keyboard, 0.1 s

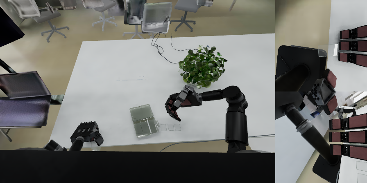R 175 683 327, -99 -14 -4, -13 96 -25, 27, tips -21 93 159, -34 117 146, -39 139 124, -37 159 99. L -287 898 227, 76 60 25, 65 -70 -30, 59, tips -24 -98 157, -23 -154 167, -26 -175 142, -26 -198 118. Base. Camera 942, -2 82 57, 100 2 0

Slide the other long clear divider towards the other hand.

R> x1 L> a5 s1 e1 x1
